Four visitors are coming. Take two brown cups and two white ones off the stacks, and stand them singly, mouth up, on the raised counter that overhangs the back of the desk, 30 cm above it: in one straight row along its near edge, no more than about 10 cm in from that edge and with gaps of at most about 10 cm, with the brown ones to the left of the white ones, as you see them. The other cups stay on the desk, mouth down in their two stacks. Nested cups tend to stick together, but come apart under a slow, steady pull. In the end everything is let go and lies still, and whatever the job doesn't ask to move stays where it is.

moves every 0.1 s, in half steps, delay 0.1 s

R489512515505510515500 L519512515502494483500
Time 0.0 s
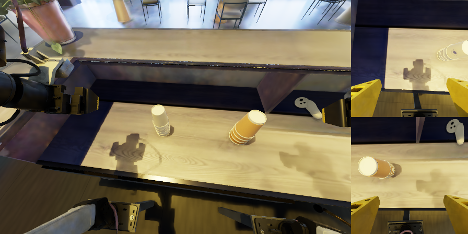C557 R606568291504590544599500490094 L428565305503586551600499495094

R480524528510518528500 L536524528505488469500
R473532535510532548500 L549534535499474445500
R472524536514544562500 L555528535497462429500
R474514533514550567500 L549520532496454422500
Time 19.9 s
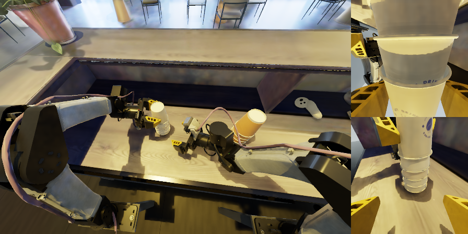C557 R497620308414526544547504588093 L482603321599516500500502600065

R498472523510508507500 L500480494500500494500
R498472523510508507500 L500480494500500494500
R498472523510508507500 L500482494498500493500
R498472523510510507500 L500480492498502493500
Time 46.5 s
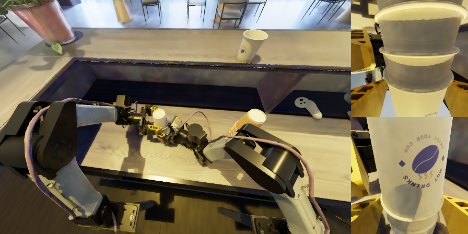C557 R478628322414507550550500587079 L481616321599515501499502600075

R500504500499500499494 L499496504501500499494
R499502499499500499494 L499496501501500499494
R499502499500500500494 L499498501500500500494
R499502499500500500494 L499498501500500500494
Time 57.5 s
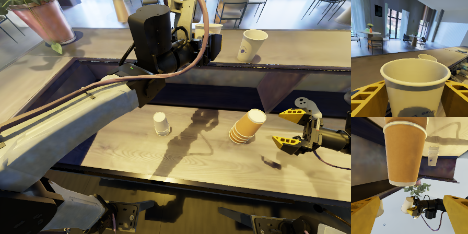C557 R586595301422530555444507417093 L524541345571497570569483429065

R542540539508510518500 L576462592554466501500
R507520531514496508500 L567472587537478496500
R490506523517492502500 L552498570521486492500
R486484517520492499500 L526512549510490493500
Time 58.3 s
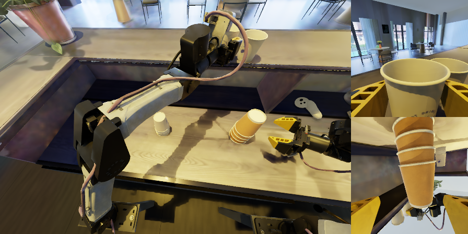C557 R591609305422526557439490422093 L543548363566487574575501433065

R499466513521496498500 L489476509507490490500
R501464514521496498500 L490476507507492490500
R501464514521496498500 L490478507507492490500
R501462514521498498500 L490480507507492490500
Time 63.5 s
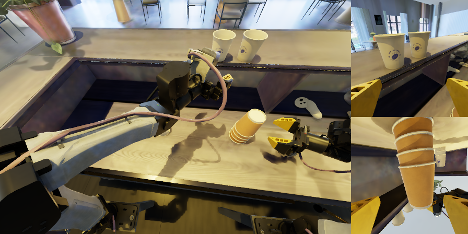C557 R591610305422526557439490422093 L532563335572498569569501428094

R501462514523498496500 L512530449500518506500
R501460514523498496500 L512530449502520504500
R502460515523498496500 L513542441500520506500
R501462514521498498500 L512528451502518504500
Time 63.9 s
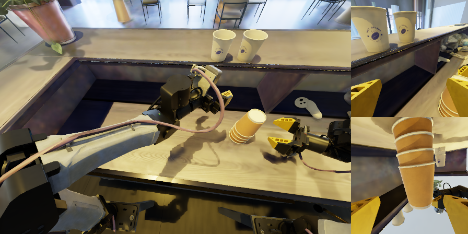C557 R591610304422526557439490422093 L534573329578506562562501422094

R501462514521498498500 L512528451502518504500
R501462514521496498500 L514534453502518504500
R499462513521496498500 L515554449497520506500
R501462514521496498500 L513542457499516504500
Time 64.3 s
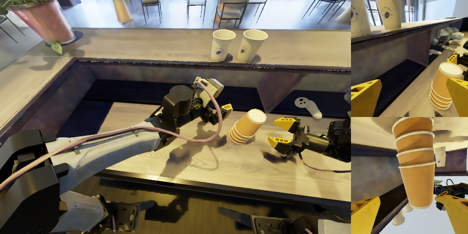C557 R591610305422526557439490422093 L537581322583511555555501417094

R501460514523498496500 L513548460499516504500
R502460515523498496500 L516560460497518506500
R502460515523498496500 L520580455495520509500
R501460514521498498500 L516562465496516507500
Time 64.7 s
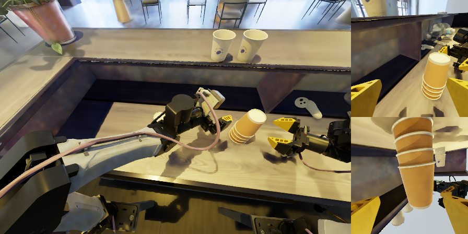C557 R591610304422526557439490421093 L539589316587515548548500412094

R501462514521498498500 L514560464497516506500
R501462514521498498500 L514558464500516503500
R501462514521498498500 L516570460499518504500
R499462513521496498500 L523584461499516504500
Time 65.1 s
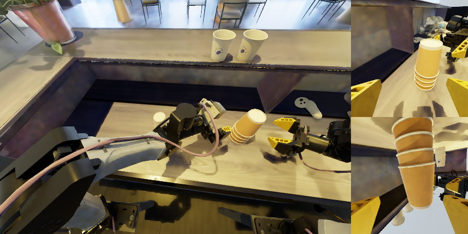C557 R591610305422526557439490422093 L541599312589520540541499409094

R499462513521496498500 L527582462501516501500
R501462514523498496500 L530572468506514497500
R501460514523498496500 L519544477507510496500
R501462514523498496500 L522530488507506493500
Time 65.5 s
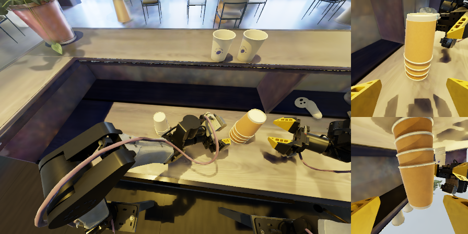C557 R591610305422526557439490422093 L546614307591524533534497406094

R499462513521496498500 L524518498510504490500
R499462513521496498500 L527522500510504490500
R501462514521498498500 L528518502508502491500
R501462514523498496500 L521500501508502491500
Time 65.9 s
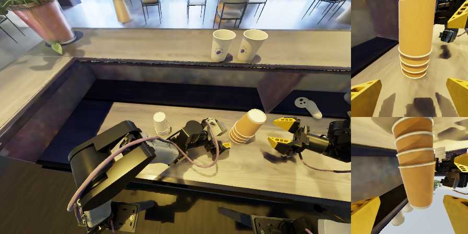C557 R591610305422526557439490421093 L549621306592523531532498405094

R501460514523498496500 L517494502507500493500
R499462513521496498500 L513498504505500494500
R499462513521496498500 L510506504
R501462514521498498500 L509514503503500500500
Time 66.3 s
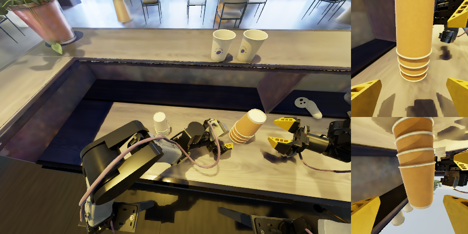C557 R591610305422526557439490422093 L551622306593520530531499405094

R501462514521498498500 L509514503
R501462514521498498500 L510512501501500501500
R499462513521496498500 L508508500
R499462513521496498500 L506506500
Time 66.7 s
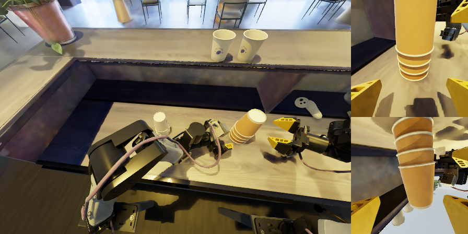C557 R591610305422526557439490422093 L553624307593521530531499405094

R501462514523498496500 L503506500
R501460514523498496500 L500508500
R501462514523498496500 L500508500
R501462514521496498500 L500508500
R499462513521496498500 L501508499
R501462514521498498500 L501508499
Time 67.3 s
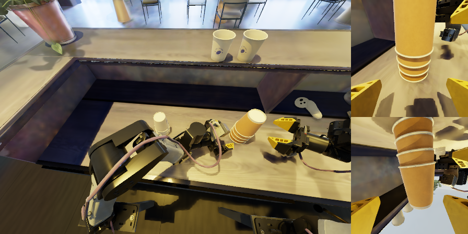C557 R591610305422526557439490421093 L553624307593521530531499405094

R501460514521498498500 L500508500
R501460514521498498500 L500508500
R501462514521498498500 L500508500
R501462514521496498500 L500508500
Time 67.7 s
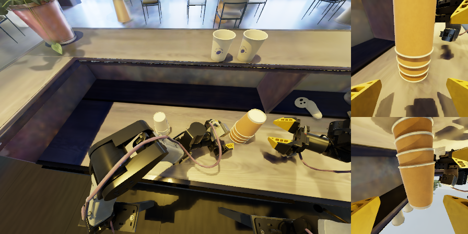C557 R591610305422526557439490422093 L553624307593521530531499405094

R501462514521496498500 L500508500
R501460514523498496500 L500508500
R502460515523498496500 L500508500
R502460515524498498500 L500504500
R501462514523498496500
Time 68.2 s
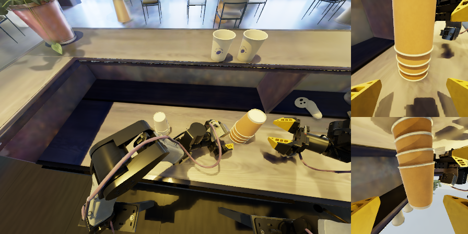C557 R591610304422526557439489422093 L553625307593521530531499405094

R501462514521498498500
R499462513521498498500
R499462513521496498500
R499462513521496498500
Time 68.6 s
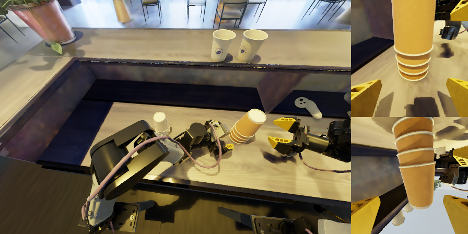C557 R591610305422526557439490422093 L553625306593521530530499405094

R499462513521496498500
R501462514521498498500
R501460514521498498500
R501460514521498498500
R501462514521496498500
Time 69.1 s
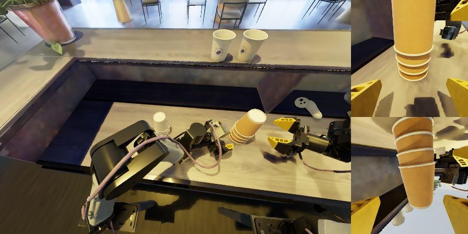C557 R591610305422526557439490422093 L553625306593521530531499405094

R480462525524488501500 L523502505501500496500
R460464537528478502500 L546504510503500491500
R444464546530470506500 L563508515504500487500
R441460552533470506500 L566506517504500487500
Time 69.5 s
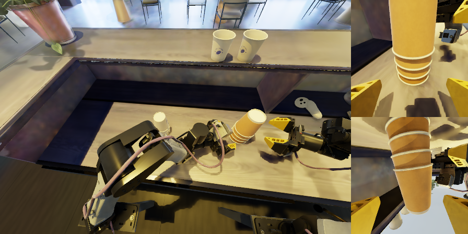C557 R587611306418525552444488418093 L558626307594519530530500405094

R442456547536470509500 L563502520502498486500
R441456543536470509500 L562498525501498484500
R449456540534474510500 L553498522499498486500
R455456534533478509500 L546500518500498489500
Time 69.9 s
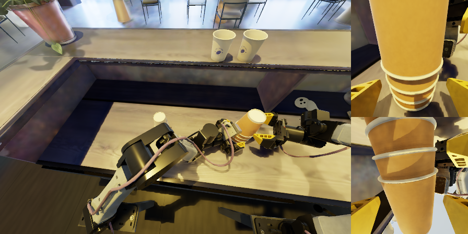C557 R577612310410520540458489410093 L569628310595513529530502404094

R468454528531484507500 L530500512497498492500
R477452528529488507500 L522500509498498493500
R488452524527492506495 L510500507497498494495
R494454521524494506495 L503502506497498497495
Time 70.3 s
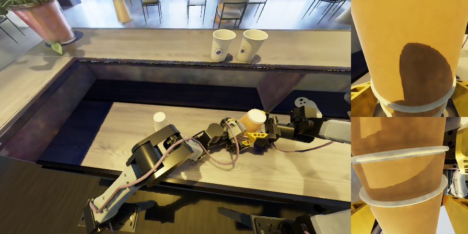C557 R571612312407517534465491407092 L574628312595509530530501405093

R498456520524494506494 L502500504497498497494
R498456520523494505494 L500500503497498497494
R498456517523496505494 L500500503497500497494
R498456514523496505494 L501500501497500497494
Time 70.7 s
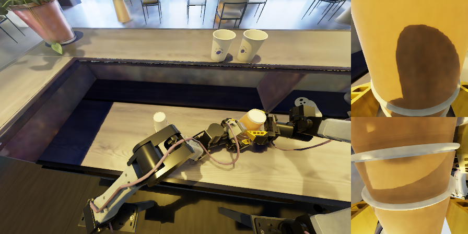C557 R571612313407516533465492406084 L575628312595509531531501405086

R496458513523496505494 L501500501497500497495
R496458510523496505494 L501500501497500497495
R496458510523496505494 L501500501497500497507
R496458510523496505495
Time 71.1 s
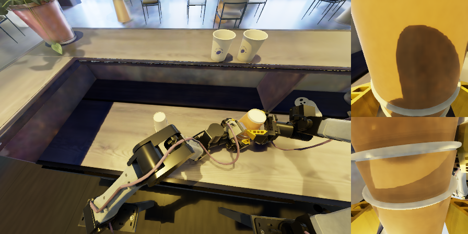C557 R571612313407516533465492407079 L575628313595509531531501405085

R496458510521496503495
R495450509521496503507 L500502500
R495444509523496505500 L500504500
R495436509523496505500 L499508499
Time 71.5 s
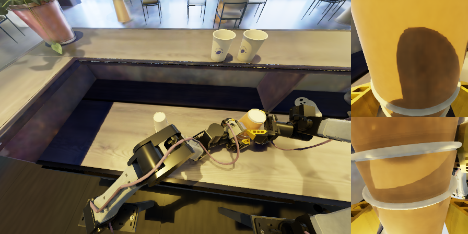C557 R571612314407516533465492407079 L575628313595508531531501405085

R496430507523496505500 L499510499
R495422506523494505500 L497514500
R495416506524494503500 L499516499
R495410506524496503500 L496522499
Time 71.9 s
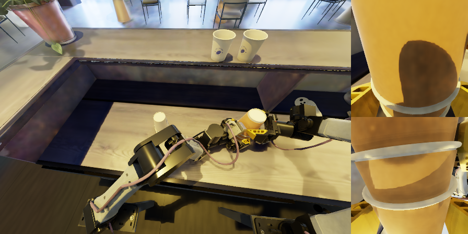C557 R571611314407516533465492407079 L575627313595506531531501405085

R495410506526496505500 L496530499496500504500
R493410504524496506500 L494534497495500506500
R495416506523496505500 L496528499495500506500
R496424507521496506500 L496522499495502506500
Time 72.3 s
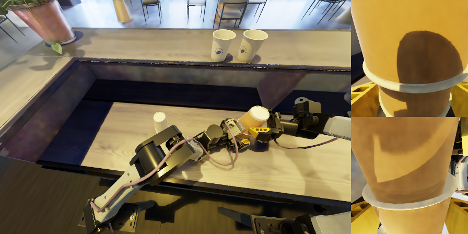C557 R571607313407516533465493407079 L575628313595505531531501405085

R496422507523496505500 L496522499495502506500
R496420507524496503500 L496522499495502506500
R496420507526496505500 L496522499495500506500
R495426509527496503500 L496522499495500506500
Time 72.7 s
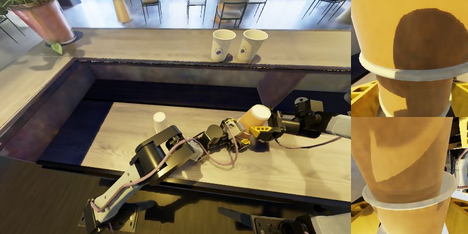C557 R571604313407516533465491407079 L575628313595505531531501405085

R495432509526496505500 L494522500495500506500
R496436507524496503500 L496522499495500506500
R496438507526494505500 L496522499495500506500
R495438509527494503500 L496522499495500506500
